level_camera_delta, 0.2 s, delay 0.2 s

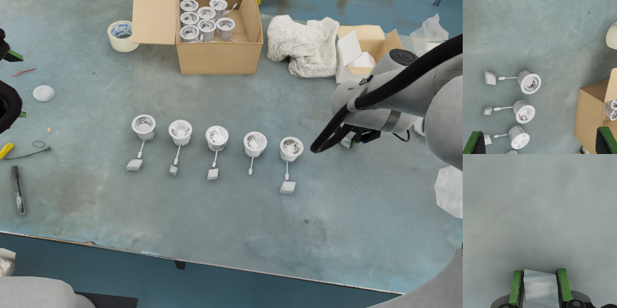R 406 835 531, -1 100 0, 93 1 -37, 27. L -330 461 377, 4 89 46, -10 -46 88, 85. Camera 848, 6 87 49, 100 -7 0

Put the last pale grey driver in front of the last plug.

R501487499499500500473 L500500500500500500500
